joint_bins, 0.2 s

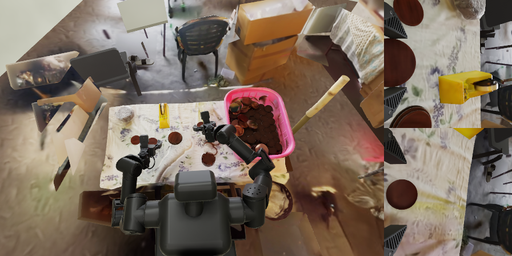R joints -45 -30 48 -91 -82 46 -46, 613 -93 63, 65 15 -74, 23 -97 0, 96. L joints -2 23 5 -129 55 76 36, 498 247 69, 72 0 -70, -2 -100 -3, 79. Camera -116 12 1350, 48 -2 -88, -5 -100 0

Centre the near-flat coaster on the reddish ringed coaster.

128 128 128 128 128 128 128 228 109 116 112 135 135 148 136 91
